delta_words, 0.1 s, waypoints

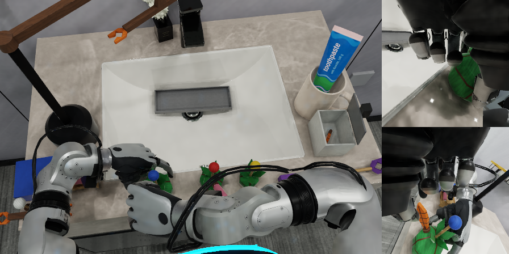R -65 558 118, -7 91 42, 100 3 9, 31, tips -10 -75 149, -12 -121 146, 6 -80 107, 19 -83 99, 33 -86 91. L -73 646 184, 42 77 -48, 75 0 66, 59, tips -11 55 148, -13 132 145, 7 78 106, 19 80 98, 33 85 91. Camera 669, 0 90 44, 100 0 0

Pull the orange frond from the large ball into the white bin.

R left 2 down 18 near 4 tipaway 7 ccw 2 close 2t500499500i500501500 L right 1 near 1 tipaway 0 close 20t501504500i501497500
